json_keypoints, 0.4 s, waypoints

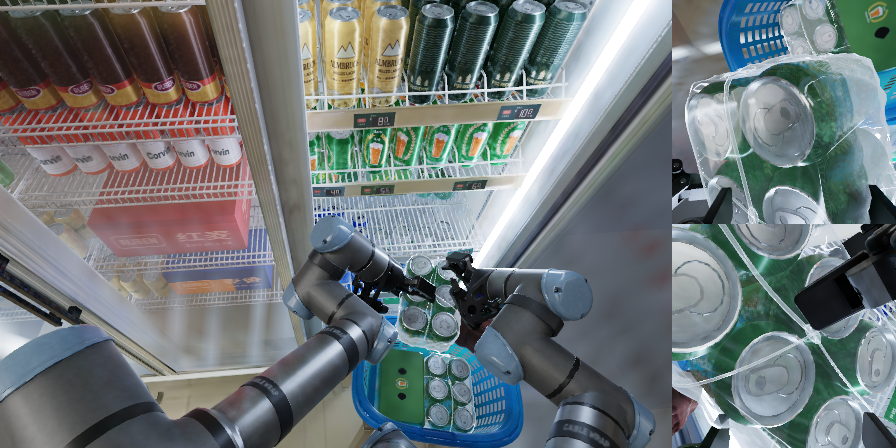R 455 -278 144, 49 23 -84, 70 47 54, 88. L 427 -191 130, -7 -66 -75, 44 65 -62, 88. Camera 73 2 890, 60 0 -80, -1 -100 0
{"right": {"points": [395.5, -305.5, 244.6, 417.3, -302.7, 114.9, 492.4, -252.4, 173.3]}, "left": {"points": [435.7, -111.6, 219.2, 451.2, -156.2, 96.5, 403.5, -226.0, 163.0]}}

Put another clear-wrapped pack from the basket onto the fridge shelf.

{"right": {"points": [424.4, -314.3, 246.9, 444.3, -312.0, 116.9, 520.1, -261.2, 174.0]}, "left": {"points": [442.5, -130.8, 220.7, 472.9, -179.9, 102.6, 424.9, -250.0, 168.2]}}
